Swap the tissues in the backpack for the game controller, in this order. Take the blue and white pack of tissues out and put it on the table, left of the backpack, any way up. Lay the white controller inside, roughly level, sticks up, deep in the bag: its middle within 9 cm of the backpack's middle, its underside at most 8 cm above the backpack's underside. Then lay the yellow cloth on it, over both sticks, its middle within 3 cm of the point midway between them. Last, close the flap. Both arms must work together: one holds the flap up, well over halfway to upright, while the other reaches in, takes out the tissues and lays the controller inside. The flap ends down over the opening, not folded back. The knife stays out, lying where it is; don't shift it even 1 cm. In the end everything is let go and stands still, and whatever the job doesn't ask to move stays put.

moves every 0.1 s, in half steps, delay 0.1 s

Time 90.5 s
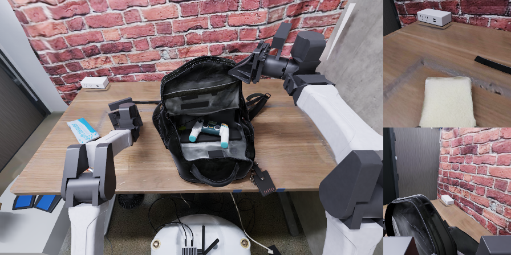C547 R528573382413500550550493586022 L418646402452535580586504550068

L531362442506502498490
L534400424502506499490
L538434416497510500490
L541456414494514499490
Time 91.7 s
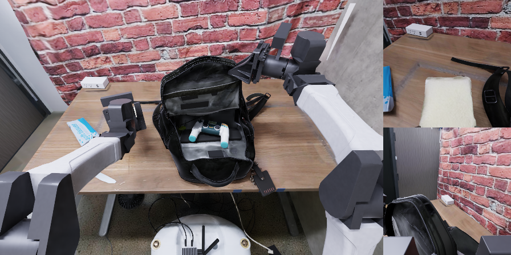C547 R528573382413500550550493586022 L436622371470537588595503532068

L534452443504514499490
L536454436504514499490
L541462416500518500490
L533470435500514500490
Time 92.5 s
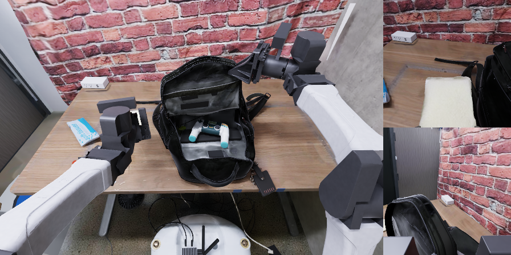C547 R528573382413500550550493586022 L447611354484533593599501517068

L532480431496514501490
L534488427493514501490
L541494414491516502490
L552490415493518501490
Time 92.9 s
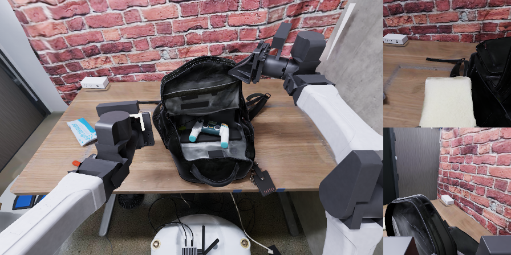C547 R528573382413500550550493586022 L454606345491533594600501509068

L559488420493518501490
L555496431493516501490
L558508441491514502490
L561514449491512502490
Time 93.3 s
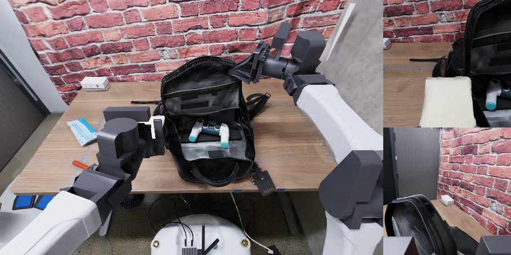C547 R528573382413500550550493586022 L466602337504532595600501495068

L558516454491508502490
L560516463493504501490
L560514473494502499490
L566512480494502499490
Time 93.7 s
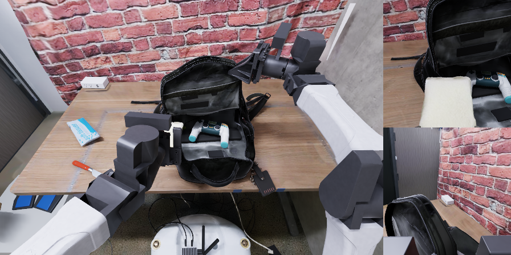C547 R528573382413500550550493586022 L479604331513535593599502485068

L541508490
L543498494499498498490
L549494494500498497490
L560494495500498497490
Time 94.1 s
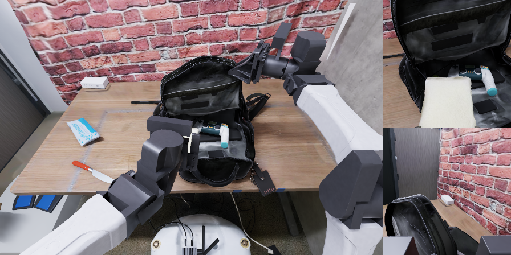C547 R528573382413500550550493586022 L490606330517537591598503481068

L552496494499500496490
L539494497501498494490
L530490499503496495490
L528488500503496495490
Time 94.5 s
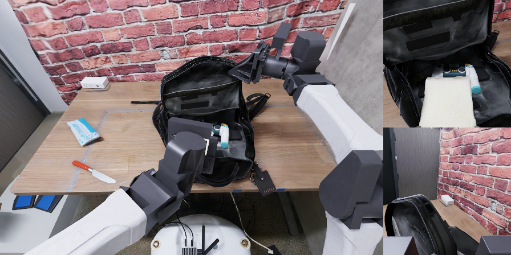C547 R528573382413500550550493586022 L499608329521538590597504476068

L530486499503496495490
L524482501502496493490
L518480503504494492490
L512484503503494495490
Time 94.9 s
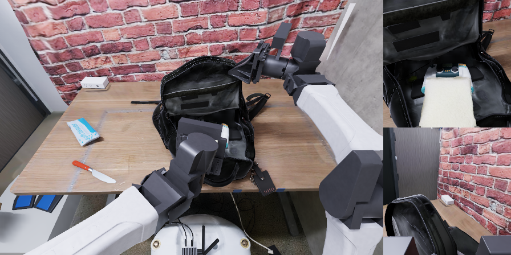C547 R528573382413500550550493586022 L505608328523538589596503474068

L511488501503494495490
L513488500503496495490
L514486502503496495490
L510482503504494492490
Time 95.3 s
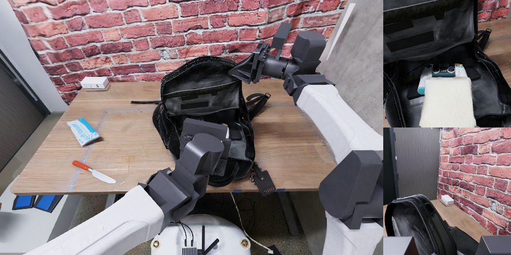C547 R528573382413500550550493586022 L507609328524539589596504473068

L504480505504494492490
L498480504504494492490
L497482505503494495490
L497482505503494495490
L497482505503494495490
L497482505503494495490
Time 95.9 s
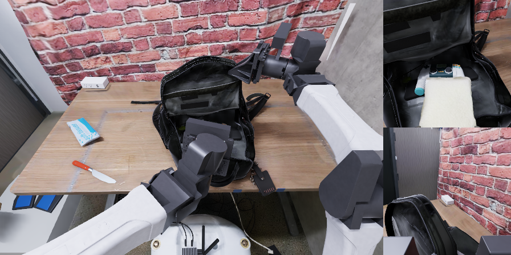C547 R528573382413500550550493586022 L508609328524539589596504472068

L495484504503494495490
L497486502503494495490
L497490502502494496490
L497488502502494496490
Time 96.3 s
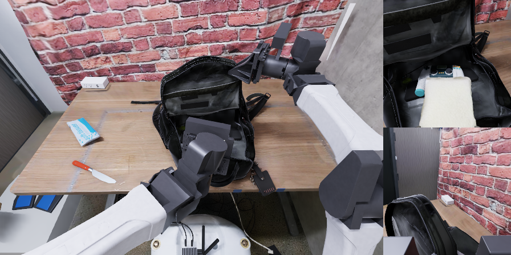C547 R528573382413500550550493586022 L508608328524538589596503473068

L497490502502494496490
L497490502502496496490
L497492500502496496490
L497492500502496496490
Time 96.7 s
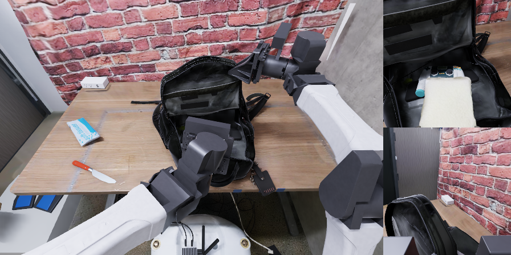C547 R528573382413500550550493586022 L508608328523538590596503474068

L497492500502496496490
L497492500502496496490
L497492500502496496490
L498492501
L498494501
L500494500
L499494498
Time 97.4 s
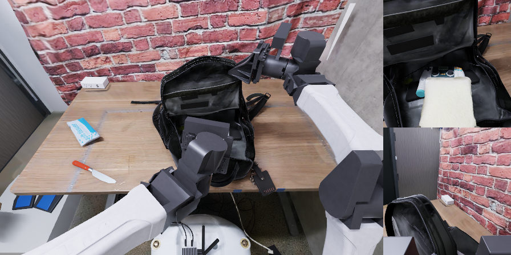C547 R528573382413500550550493586022 L508607328522537590597502475068

L499496498
L499496498
L499496498
L499512524
L499530550497502500490
L500540561
L499550572494506502490
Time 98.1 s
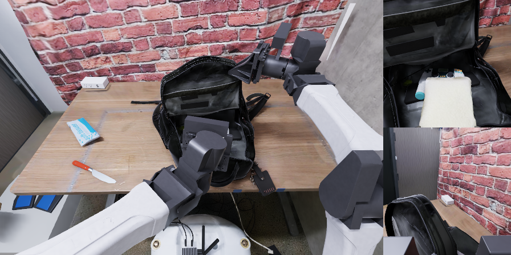C547 R528573382413500550550493586022 L507611333521538590597501477068

L505546573496508501490
L512532567498512501490
L515530570500512500490
L516534572500512500490
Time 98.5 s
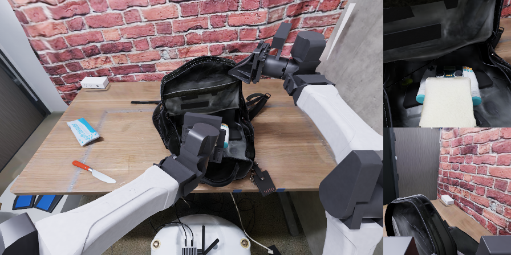C547 R528573382413500550550493586022 L507619344521541589597501476068

L516526559500510500490
L516530556498510501490
L519528556497508502490
L523524561497508502490
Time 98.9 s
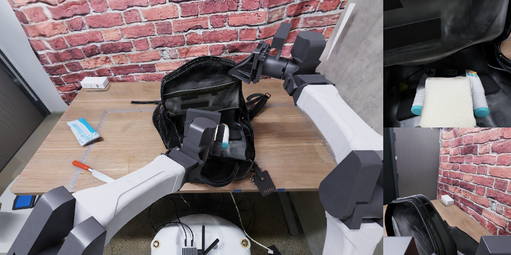C547 R528573382413500550550493586022 L509624353522542588597501475068

L519524559497506502490
L507520535495506504490
L504518527494506505490
L504518525494506505490
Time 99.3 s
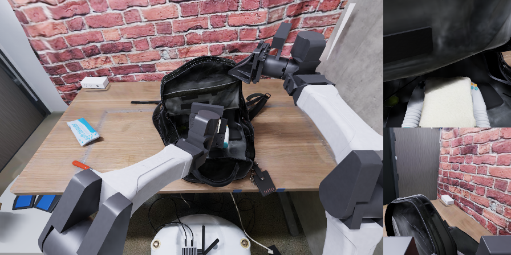C547 R528573382413500550550493586022 L512625361523541588597499475068

L505518529492506506490
L502526524491506507490
L498528520489504509490
L493528511489504509490
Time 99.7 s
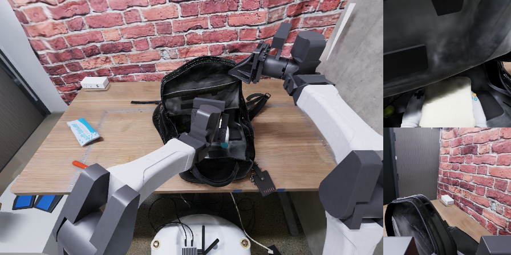C547 R528573382413500550550493586022 L514625366524541588597499474068

L495526509489504509490
L495526509489504509490
L496526514491504507490
L496528514491504507490
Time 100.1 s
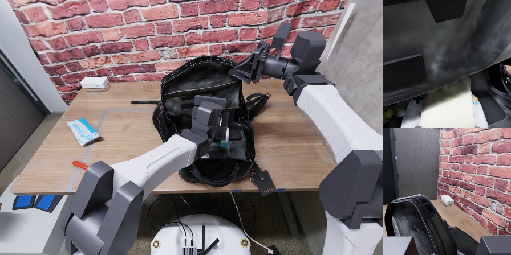C547 R528573382413500550550493586022 L515624368524542588597499474068

L493528508491504507490
L491528502491506507490
L490526497491506507490
L490526497491504507490
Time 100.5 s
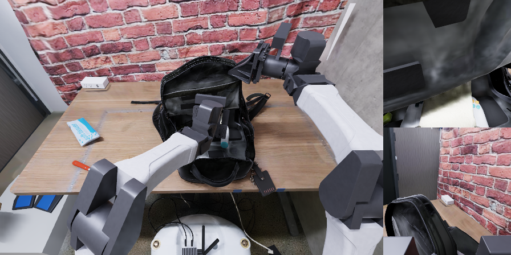C547 R528573382413500550550493586022 L515625370524543587597499474068

L492526499491504507490
L492524499492504506490
L492524499492504506490
L492524499492504506490
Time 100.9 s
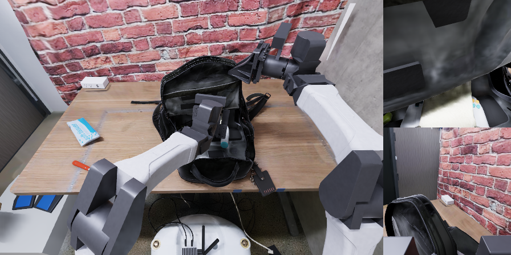C547 R528573382413500550550493586022 L515625370524543587597499474068

L492524499493504508490
L492524499493504508490
L492524499492504506490
L492524499492504506490
L493524498492504506490
L493524498492504506490
L492524499492504506490
L492524499492504506490
L493524498492504506490
L493524498492504506490
L492524499492504506490
L493524498492504506490
L493524498492504506490
L492524499492504506490
L493524498492504506490
L493524498492504506490
L492524499492504506490
L492528499492504506490
L492530499491504507490
L490532497491504507490
L489534499491504507490
L489534499491504507490
L488536497489504509490
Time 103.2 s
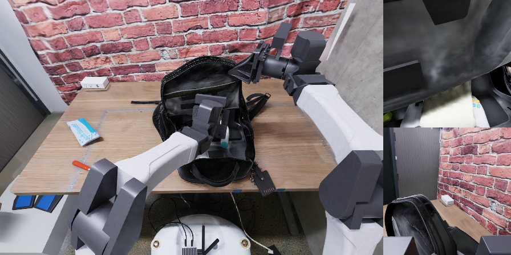C547 R528573382413500550550493586022 L515625370523544587597499474068

L486538498489504509490
L488540497489504509490
L488536497491504507490
L489532496491504507490
L490532497491504507490
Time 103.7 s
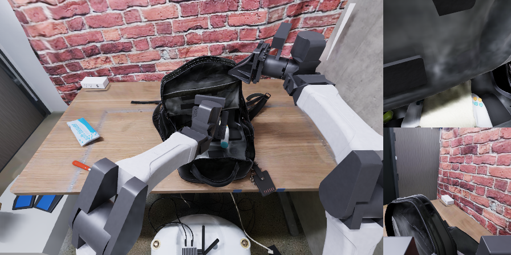C547 R528573382413500550550493586022 L514627370523544587597500475068

L490532497491504507490
L490530497491504507490
L489530496491504507490
L490530497491504507490
L490528497492504506490
L490528497492504506490
L490528497492504506490
L490528497492504506490
L490528497492504506490
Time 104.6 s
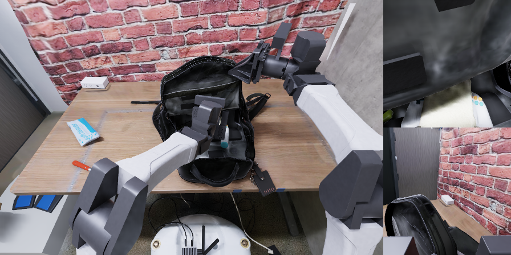C547 R528573382413500550550493586022 L514627370523545586597500474068

L490526497492504506490
L493522495492502506490
L496514495495502504490
L501508494
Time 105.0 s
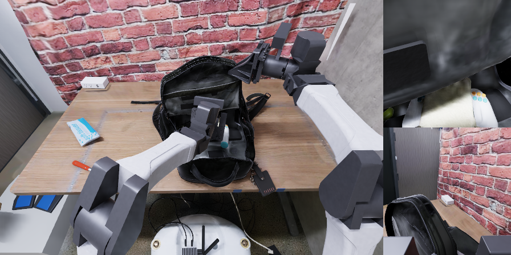C547 R528573382413500550550493586022 L513629370523547585596501473068

L500508497
L499508496
L499508496
L499508496
L499508496
L499508496
L499508496
L499508496
L500506497
L500506497497500502514
L500506497497500502507
L500508497497500502505
hold
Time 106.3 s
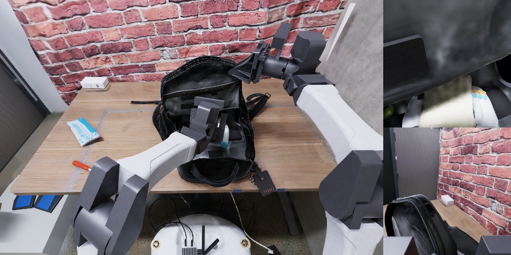C547 R528573382413500550550493586022 L513631369523550584596502473074

L504494502
L505488503
L505486503
L505486503
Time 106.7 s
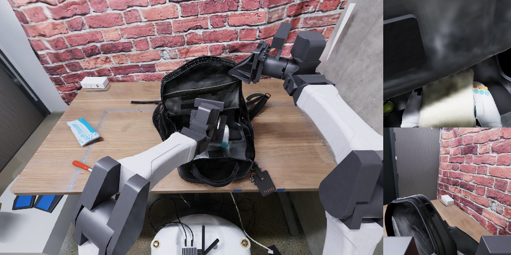C547 R528573382413500550550493586022 L512632369522551583596502473074

L504486505
L504486505
L505486503
L505486503
L505486503
L505486503
L505486503
L504486505
L504486505
L504488505
L502490503
L502490503
L502490503
L502490503
L502490503
L502490503
L502490503
L501490504
L502492503
L502492503
L502492503
L501494502
L501494502
L501494502
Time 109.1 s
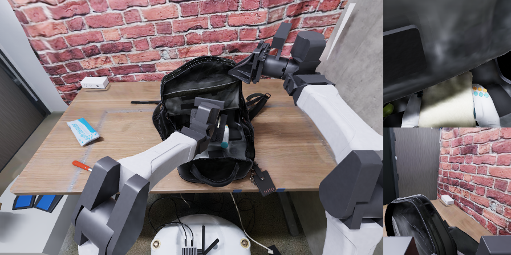C547 R528573382413500550550493586022 L513631369523550584596502473074

L501494502
L501494502502500499495
L501494502502500499495
L501494502502500499495
L501494502502500499495
L501496502502500499495
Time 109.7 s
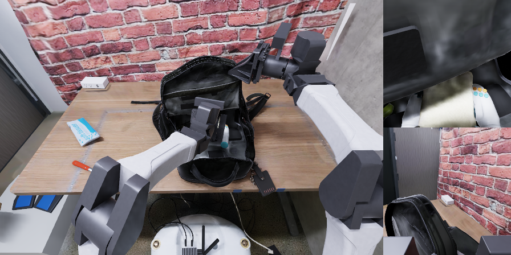C547 R528573382413500550550493586022 L513631369523550584596502473069

L501496502502500499495
L502492503503500498509
L504490505
L504486505
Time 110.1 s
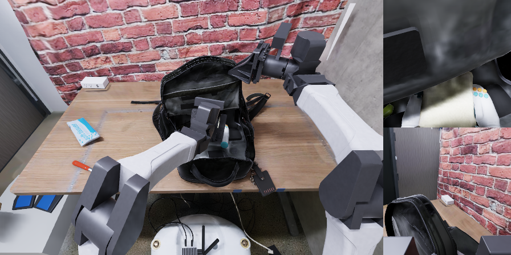C547 R528573382413500550550493586022 L513631369523549584596502473069

L505484506505500496500
L504488505
L501496502
hold
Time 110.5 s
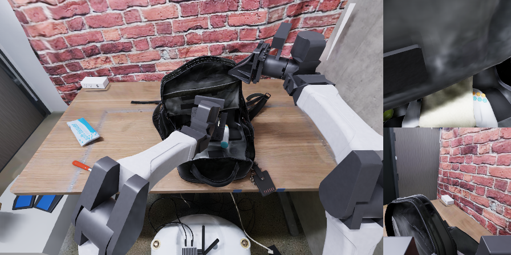C547 R528573382413500550550493586022 L513629370523548585596501473069

hold
hold
hold
hold
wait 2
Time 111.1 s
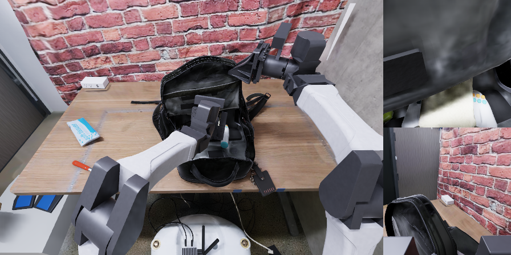C547 R528573382413500550550493586022 L514629370524547585596501473069

hold
L500502497
L499506496
L496508495497500502500
L496508495
L496508495
L498508494497500502514
L496508495
L496508495
L496508495
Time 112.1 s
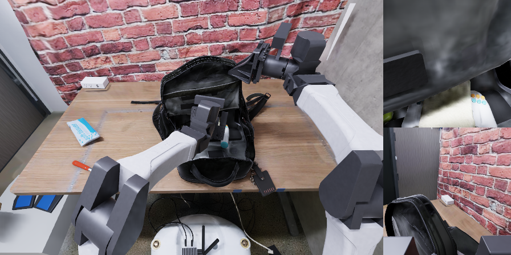C547 R528573382413500550550493586022 L514629371524547585596501473073

L498508494
L496508495
L496508495
L496508495
L496508495
L496508495
L496508495
L498508494
L498506494
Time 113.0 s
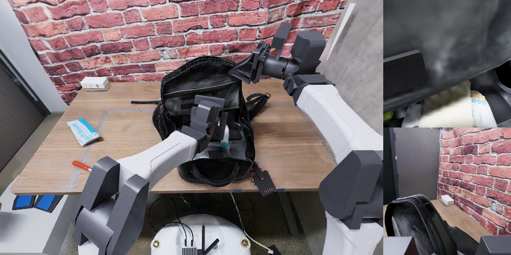C547 R528573382413500550550493586022 L513629370523547585596501473073

L498504497
L498502497
hold
hold
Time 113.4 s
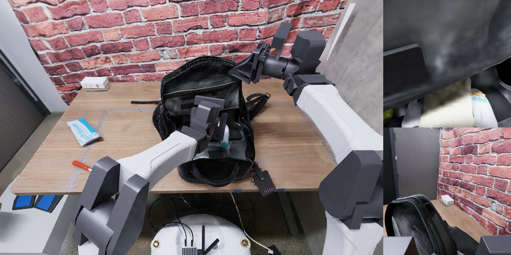C547 R528573382413500550550493586022 L513629370523548585596501473073

L499498496
L499492493
L497490490
L496488488
L496482485
L497472487
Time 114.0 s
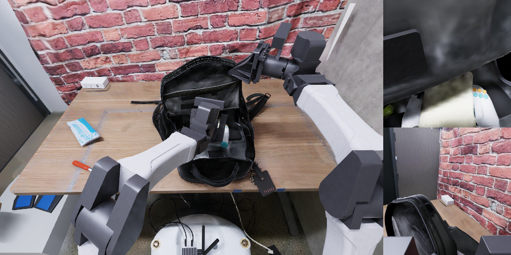C547 R528573382413500550550493586022 L512631369523550584596502473073

L500468490
L502468493
L503472495
L502478496
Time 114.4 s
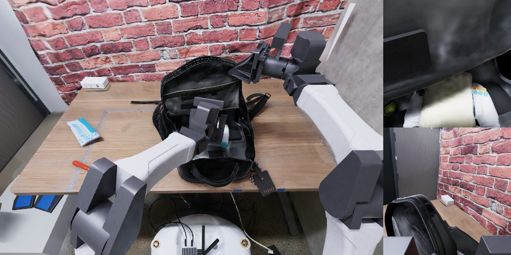C547 R528573382413500550550493586022 L512630368523550584596502473073

L502480496
L502480496
L503478498
L503478498
L503480498
L503480498
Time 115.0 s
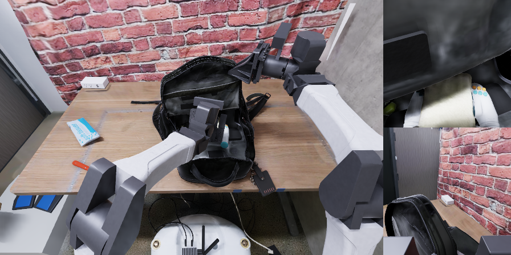C547 R528573382413500550550493586022 L512629368523550584596502473073

L503482498
L503482498
L503482498
L503482498
L503482498
L502484499
L500490500
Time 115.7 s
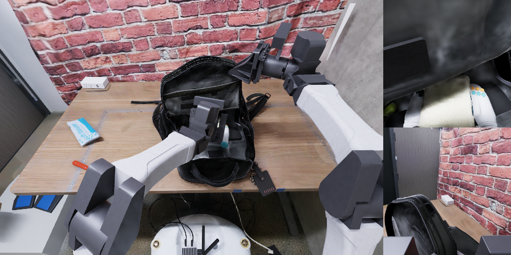C547 R528573382413500550550493586022 L513628367523549584596501472073

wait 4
L502502506
L505502509
L506506513
L504508517
L504508517
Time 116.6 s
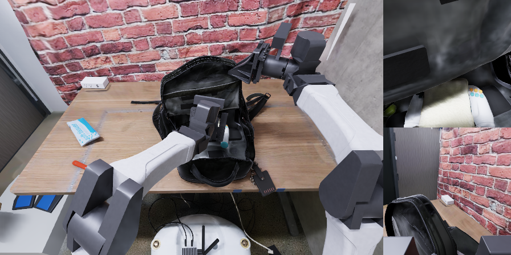C547 R528573382413500550550493586022 L513627367524548584596501472073

L504516517
L501526514
L501530514
L501534514
L501534514
L503534513
L503534513
L501536514
L501536514
L501536514
L501536514
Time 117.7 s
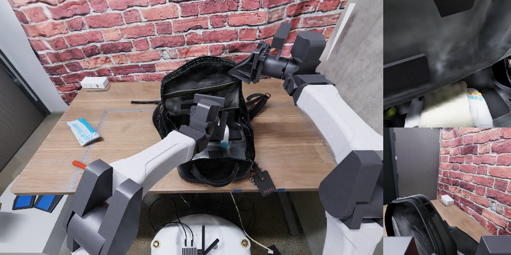C547 R528573382413500550550493586022 L513626368524547585596501472073

L501536514
L502532509
L502516506
L501498504
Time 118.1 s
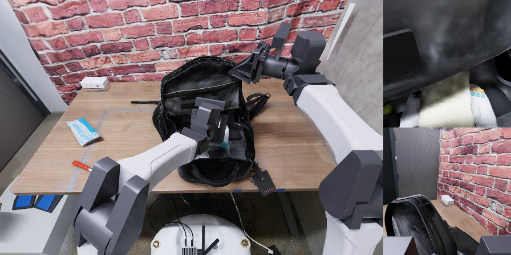C547 R528573382413500550550493586022 L513631369523549584596502472073

L501490504
L501490504
L502492503
L501492504
L501492504
L501492504
L501492504
L500492503
L500492503
L501492502
L501492502
L501492502
L500492503
L500492503
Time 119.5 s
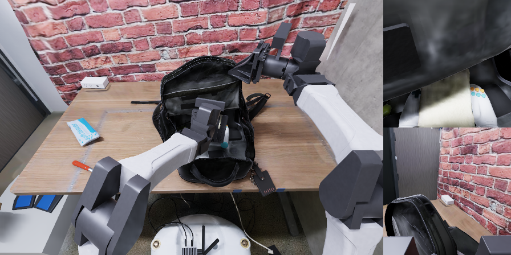C547 R528573382413500550550493586022 L514631369523549584596502472073

L501490502
L503488500
L501486502
L501482502
L501482502
L501482502
L500482503
L500482503
L498486501
L497490500
L497490500
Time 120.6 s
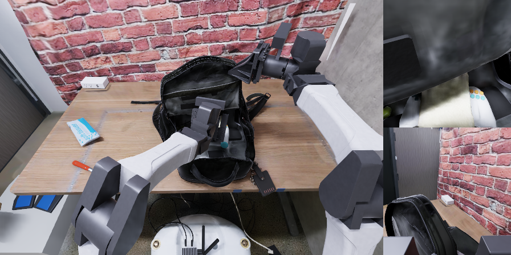C547 R528573382413500550550493586022 L514630369524548584596501472073

L497490500
L497490500
L497492500
L499492498
L499492498
L497492500
L497492500
L497492500
L498494497
L496494498
L498494497
L496494498
L498494497
L498494497
L498494497
L496494498
L496494498
L496494498
L499494498
L500492500
